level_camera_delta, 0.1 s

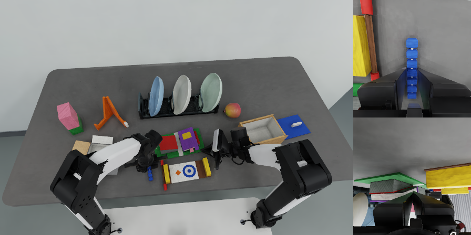R 115 839 376, -81 54 21, -26 -1 -97, 0. L -124 862 306, 0 100 -1, -97 0 -23, 16. Camera 878, 0 83 55, 100 1 0

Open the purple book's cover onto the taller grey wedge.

R483505507501501499500 L500500500500500500486
